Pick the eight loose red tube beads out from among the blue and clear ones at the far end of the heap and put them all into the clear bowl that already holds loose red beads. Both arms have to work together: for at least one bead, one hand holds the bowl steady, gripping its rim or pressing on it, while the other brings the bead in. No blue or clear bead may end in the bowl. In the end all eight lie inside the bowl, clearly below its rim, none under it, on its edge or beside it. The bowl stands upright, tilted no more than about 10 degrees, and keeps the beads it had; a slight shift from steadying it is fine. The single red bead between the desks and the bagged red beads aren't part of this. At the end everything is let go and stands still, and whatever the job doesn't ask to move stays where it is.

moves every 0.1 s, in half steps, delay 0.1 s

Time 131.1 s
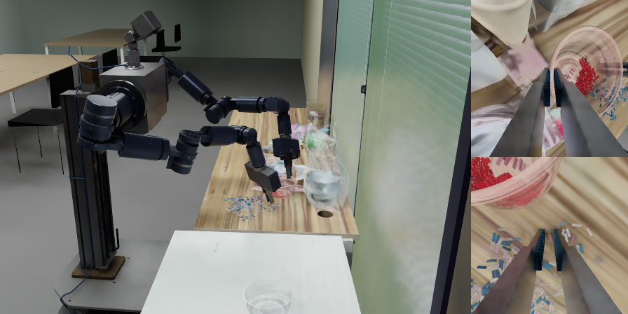C520 R538709694528594518556500417012e463625637 L561697727509589456442469425005e490632789

Re503504492
Re503504492
Re501506492
Re501506492
Re503504492
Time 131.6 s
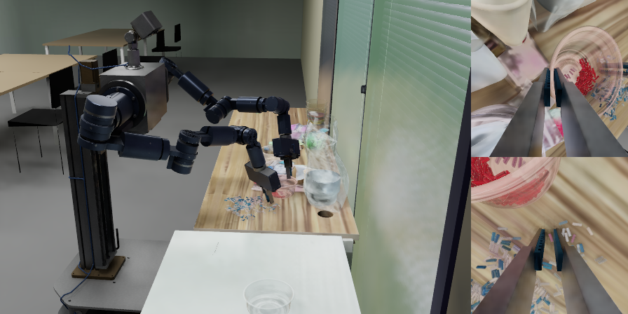C520 R538709693528594518556500417012e463625637 L561697727509589456442469425005e490632789

Re503504492
Re501506492
Re501506492
Re501506492
Re501506492
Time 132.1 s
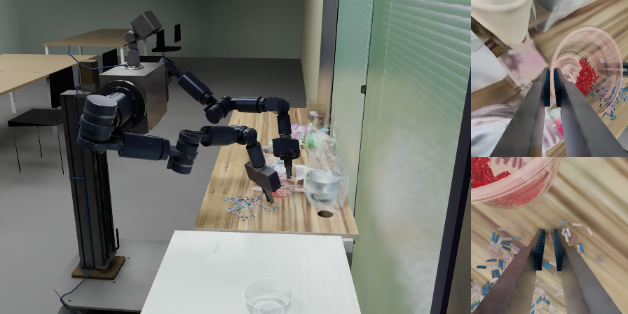C520 R538709694528594518556500417012e463625636 L561697727509589456442469425005e490632789

R500502498e503504490
R500504498e503504490
R500504500
R498504500
R498506500
R498506500
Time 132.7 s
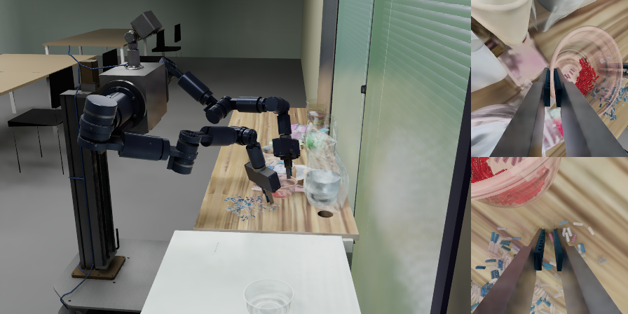C520 R538709694528594519556500417012e463625636 L561697727509589456442469425005e490632789

R500504500
R500504500
Re503502492
hold
hold
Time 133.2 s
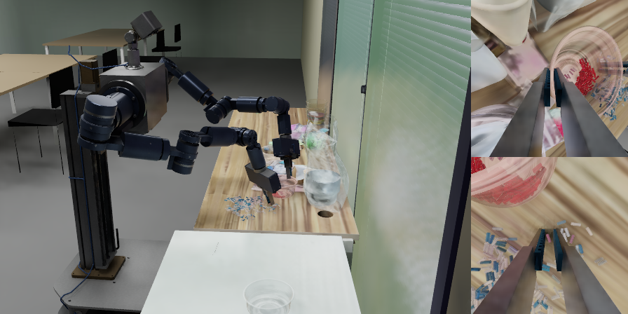C520 R538710693528594518556499417011e463625636 L561697727509589456442469425005e490632789

hold
hold
R500500500500500500494
R498500500500500500494
R500496500
